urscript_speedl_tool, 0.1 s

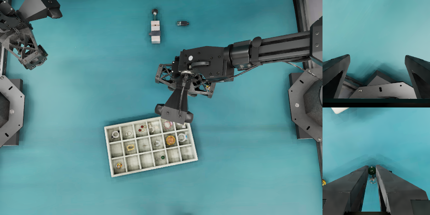R 65 779 211, 4 100 0, -96 4 29, 7. L -328 685 283, -1 100 -1, 61 0 -80, 63. Camera 794, 0 98 20, 100 0 0

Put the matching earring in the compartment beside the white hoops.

speedl(in_tool([0.000, -0.001, -0.090, -0.01, 0.00, 0.08]), a=5) # right
rq_move(255) # right
speedl(in_tool([0.000, 0.000, 0.000, 0.00, 0.00, 0.00]), a=5) # left
rq_move(1) # left
